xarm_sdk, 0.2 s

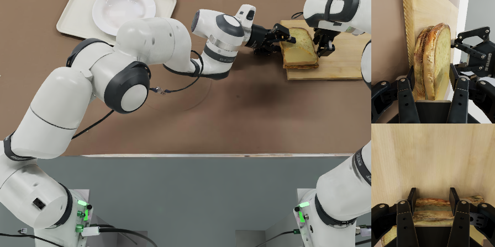R 518 -421 20, -2 6 -100, -100 -2 2, 50. L 522 -321 38, 2 -92 -39, 2 -39 92, 55. Camera -211 16 1063, 40 1 -92, 0 -100 -1
right.set_servo_cartesian([518.3, -421.2, 20.4, 179.0, 3.5, -88.7])
right.set_gripper_position(482)
left.set_servo_cartesian([522.0, -321.3, 37.8, 113.2, 0.4, 1.7])
left.set_gripper_position(535)

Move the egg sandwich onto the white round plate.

right.set_servo_cartesian([516.2, -410.4, 19.4, 179.7, 2.9, -89.6])
right.set_gripper_position(483)
left.set_servo_cartesian([516.0, -314.1, 48.1, 106.5, 0.0, 0.6])
left.set_gripper_position(531)
